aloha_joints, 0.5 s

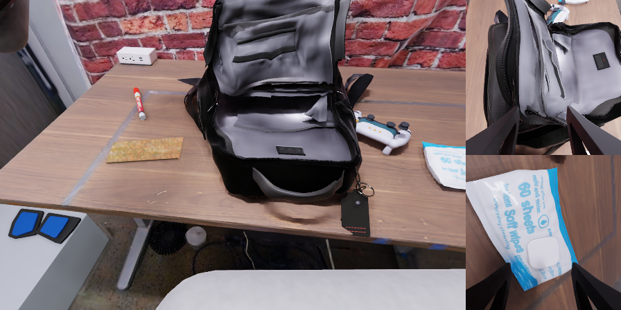R joints -79 114 -87 -114 13 1 -28, 359 -476 116, 61 -4 -79, 73 -35 58, 54. L joints -87 28 -39 -46 28 7 -99, 606 101 345, -3 -73 -68, -98 14 -11, 44. Torso joints 560. Base. Camera 64 61 416, 70 0 -71, 0 -100 0
[-1.522, 0.484, -0.680, -0.809, 0.495, 0.129, -1.730, 0.49, -1.381, 1.992, -1.524, -1.984, 0.228, 0.017, -0.490, 0.60, 0.560, 0.000, 0.000, 0.000]

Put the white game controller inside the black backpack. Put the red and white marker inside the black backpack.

[-1.523, 0.514, -0.778, -0.777, 0.493, -0.053, -1.730, 0.50, -1.364, 1.936, -1.508, -1.984, 0.288, 0.079, -0.514, 0.61, 0.575, 0.000, 0.000, 0.000]
